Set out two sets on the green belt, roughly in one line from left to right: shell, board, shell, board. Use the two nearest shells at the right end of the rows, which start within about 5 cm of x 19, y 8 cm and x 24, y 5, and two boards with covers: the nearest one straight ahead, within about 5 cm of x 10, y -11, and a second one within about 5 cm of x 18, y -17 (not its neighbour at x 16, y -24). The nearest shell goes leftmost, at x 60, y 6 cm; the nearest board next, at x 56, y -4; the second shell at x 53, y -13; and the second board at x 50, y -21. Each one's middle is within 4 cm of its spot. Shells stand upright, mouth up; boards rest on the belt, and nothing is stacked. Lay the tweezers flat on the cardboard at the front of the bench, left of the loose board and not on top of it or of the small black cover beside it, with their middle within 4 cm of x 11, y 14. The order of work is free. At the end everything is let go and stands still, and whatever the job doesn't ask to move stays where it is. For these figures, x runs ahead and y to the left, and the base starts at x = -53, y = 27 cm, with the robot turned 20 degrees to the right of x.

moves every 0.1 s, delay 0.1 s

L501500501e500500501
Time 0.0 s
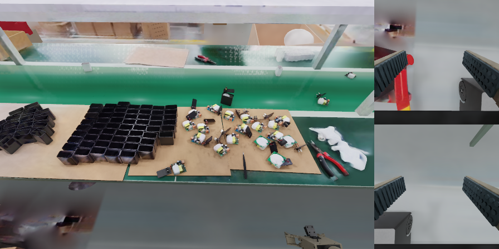C548 R608707289504590542600496501076e614628191 L389726270499592540600500503076e386626179 E500548

L503499504499502500500e499502505
L506499509499504499500e499503510
L510498513499506499500e499505514
L514497516497508499500e498506518
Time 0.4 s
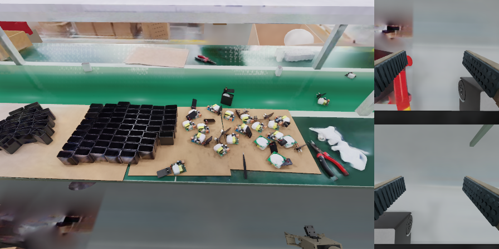C548 R608707289504590542600496501076e614628191 L392726273502593538600499497076e386628183 E500548

L518495519497510498500e497507523
L522492522498512497500e496506526
L526490523497515497500e496506530
L530487523497518497500e497506534
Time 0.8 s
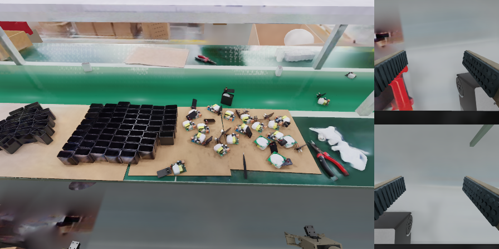C548 R608707289504590542600496501076e614628191 L402723281512594531598495478076e384630194 E500548

L533482523498520496500e496504535
L536478523498523495500e496502539
L538474520498526494500e496500541
L538468517499528494500e495498542
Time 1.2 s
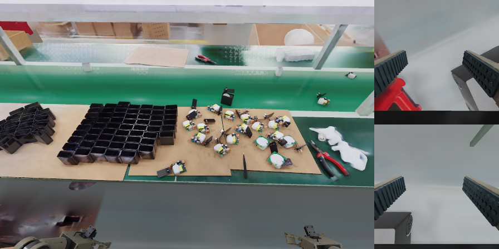C548 R608707289504590542600496501076e614628191 L418715289529594519583485446076e383631210 E500548

L537463514501531494500e495495542
L537459508502533493500e495493542
L533455506503534493500e496490543
L528453500503536493500e496487543
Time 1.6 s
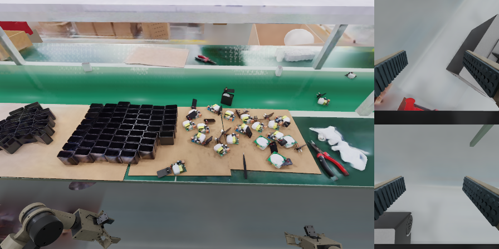C548 R608707289504590542600496501076e614628191 L437694291545589498536479409076e380627231 E500548

L523451496504537492500e495484542
L517451491505538492500e495482539
L510451488506538493500e496481537
L504453487506536493500e496480534
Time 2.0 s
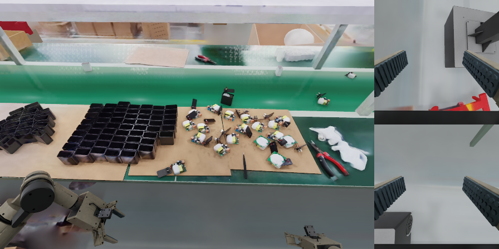C548 R608707289504590542600496501076e614628191 L443676286548585478484484403076e379621245 E500548

L499454486505535493500e496478532
L494457486505534493500e496478530
L490461486505532494500e496478526
L487465487504529494500e497479522
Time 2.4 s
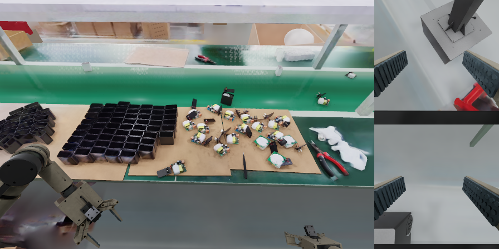C548 R608707289504590542600496501076e614628191 L441656278540582460435495425076e377612258 E500548

L486468490504526494500e497481519
L485472490503523496500e498482517
L487477493502520497500e498484514
L489482495502516497500e498487511
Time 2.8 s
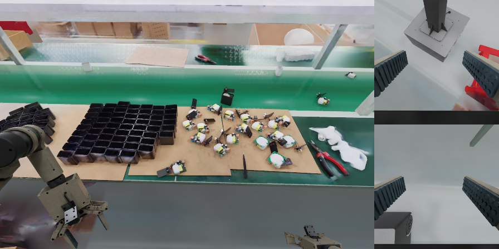C548 R608707289504590542600496501076e614628191 L435644273529581450411503454076e376604265 E500548

L491488496502510498500e498492506
L495494498501505499500e499496503
L499498500e500498502
hold
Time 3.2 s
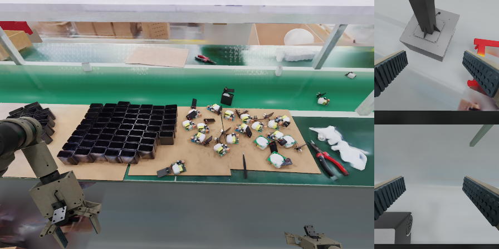C548 R608707289504590542600496501076e615628191 L432641272526582448407505463076e376601268 E500548

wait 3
B501495496
B503491492
B505486489
B506483487
B507481486
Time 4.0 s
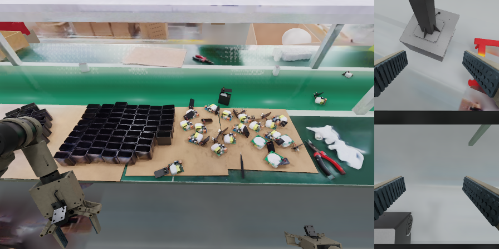C548 R610706284504590542600496501076e616627186 L434640267526582448407505463076e378600263 E500548

B507481486
B507481486
B507481485
B507481485
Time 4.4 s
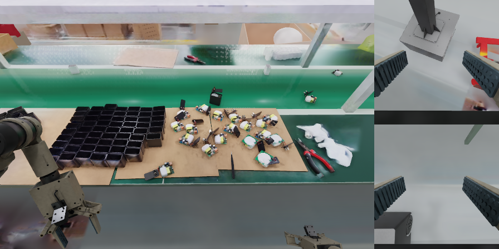C547 R612705292503590542600496501076e619626194 L437638274526582448408505462076e380599269 E500548

B507481485
B507481486
B507482486
B507482486
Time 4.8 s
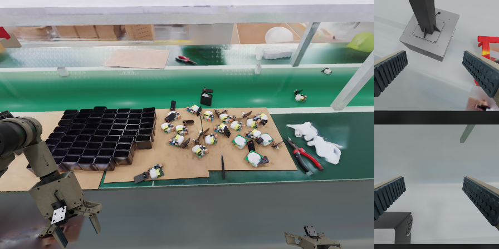C547 R615706296503590542600496502076e622627198 L440639277526582448408505462076e383600273 E500548

B507482485
B507481485
B508481485
B508481485
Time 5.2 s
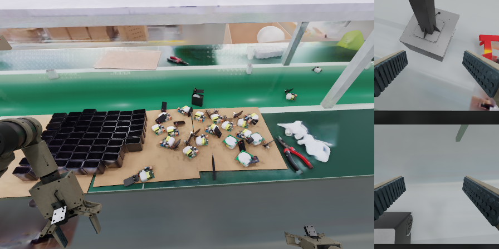C548 R614705292504590542600496501076e620627194 L438639274526582448408505462076e381600270 E500548

B508481485
B507481486
B507481486
B507482486
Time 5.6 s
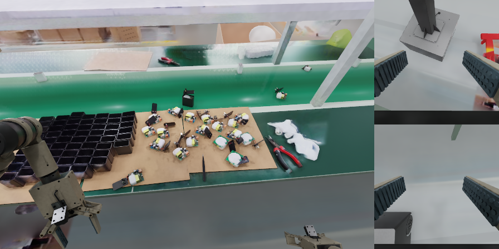C549 R609708287503590542600496501076e616629189 L433642268526582448408505462076e377602264 E500548

B507482486
B507482485
B507482485
B507481485
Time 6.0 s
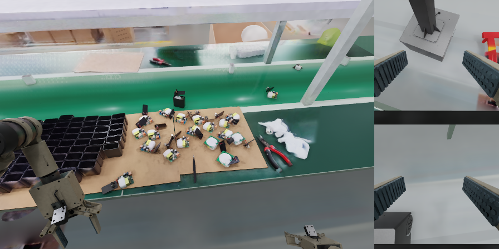C548 R606707291504590542600496501076e612628193 L430640274526582448407505463076e373601270 E500548

B508481485
B508481486
B508481486
B507481486
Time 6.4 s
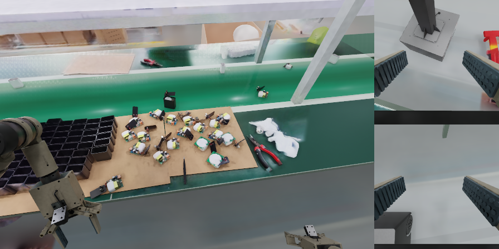C547 R611707291504590542600496501076e617629193 L435641274526582448407505463076e379602271 E500548

B507481485
B507482485
B507482485
B507482485
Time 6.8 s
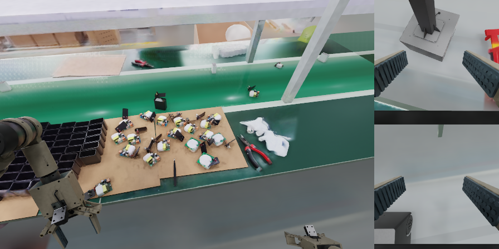C547 R613705291504590542600496500076e618626193 L437638275525582448407505464076e380599272 E500548

B507482486
B508481486
B508481486
B508481485
